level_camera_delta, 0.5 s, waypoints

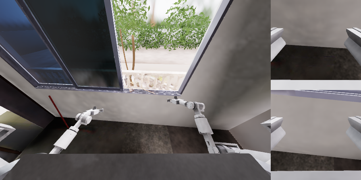R 452 728 650, 1 65 76, 100 -4 2, 74. L -465 823 570, 1 71 70, 100 0 -2, 74. Base. Camera 859, 0 65 76, 100 1 0

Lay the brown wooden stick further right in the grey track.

R501499501500500500500 L500500500 B524495525
